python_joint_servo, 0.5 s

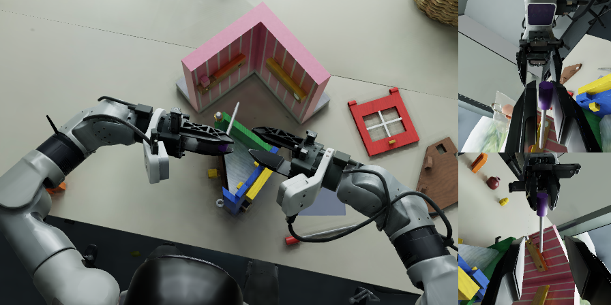R joints -73 -82 77 -6 31 -43 19, 279 -33 237, 24 95 -18, 54 3 84, 38. L joints -66 64 -68 12 -38 -61 -33, 262 11 247, -3 -100 3, -53 -1 -85, 12. Camera 77 -32 936, 25 5 -97, 20 -98 0
right.servo_j([-1.270, -1.423, 1.343, -0.113, 0.534, -0.746, 0.331])
right.gripper.move(0.038)
left.servo_j([-1.148, 1.114, -1.190, 0.210, -0.657, -1.057, -0.570])
left.gripper.move(0.012)

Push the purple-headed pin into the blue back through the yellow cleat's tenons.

right.servo_j([-1.227, -1.435, 1.277, -0.134, 0.595, -0.660, 0.338])
right.gripper.move(0.039)
left.gripper.move(0.000)
